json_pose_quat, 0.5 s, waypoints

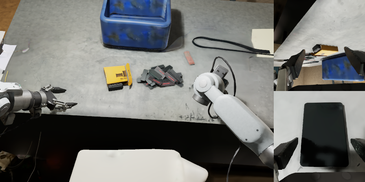R 709 -382 17, 48 -38 -79, -62 -78 0, 99. L 623 220 86, 47 -58 -66, 77 63 0, 74. Camera 145 1 850, 55 -5 -83, -3 -100 4
{"right": {"position": [0.709, -0.382, 0.017], "rotation": [0.107, 0.893, -0.313, 0.306], "gripper": 0.099}, "left": {"position": [0.623, 0.220, 0.086], "rotation": [0.369, 0.390, 0.825, -0.177], "gripper": 0.074}}

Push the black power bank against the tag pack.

{"right": {"position": [0.709, -0.382, 0.009], "rotation": [0.105, 0.893, -0.312, 0.307], "gripper": 0.076}, "left": {"rotation": [0.369, 0.391, 0.825, -0.177], "gripper": 0.075}}
